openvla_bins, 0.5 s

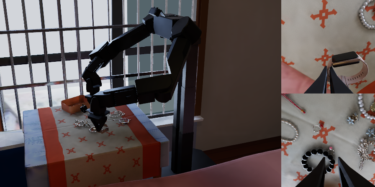R -258 91 1875, 5 96 29, -67 24 -71, 22. L -208 178 1607, -7 91 42, 46 -34 82, 5. Base. Camera 795, 0 -94 -34

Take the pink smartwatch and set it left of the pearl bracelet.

119 142 135 140 121 136 61 128 154 129 111 127 112 0 128 128 128
